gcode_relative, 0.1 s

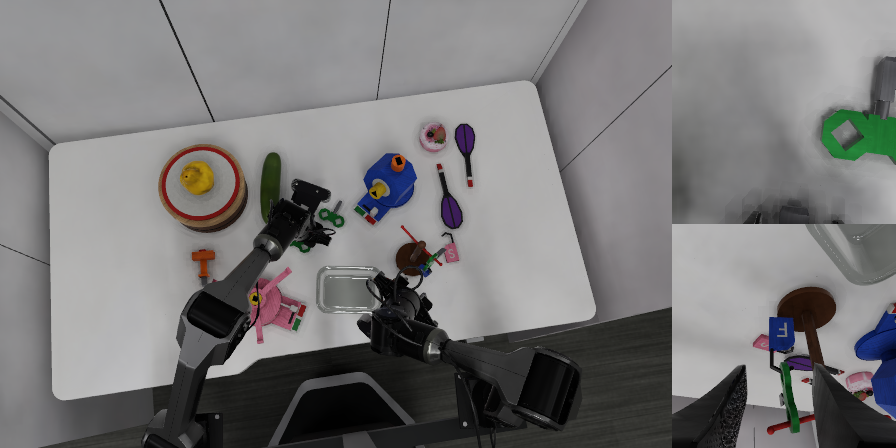R 221 -169 134, 40 -35 -85, 76 64 10, 37. L 403 31 13, 14 -9 -99, -55 -83 0, 37. Camera 65 2 1257, 27 -3 -96, -13 -99 0

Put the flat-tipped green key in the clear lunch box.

T2 G91 G1 X0.0 Y0.0 Z0.0 A0.0 B0.0 C0.0 S37.0
